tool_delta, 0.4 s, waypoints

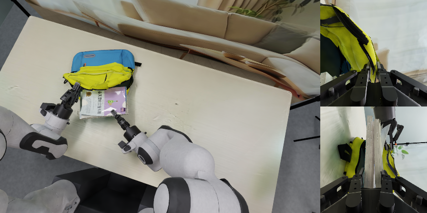R -217 907 185, -67 4 74, 1 -100 6, 30. L -384 839 301, 49 -19 85, 1 -97 -22, 12. Camera 1003, 0 97 24, 100 0 0

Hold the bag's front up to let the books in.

R464496554508501509470 L501500500500500500488
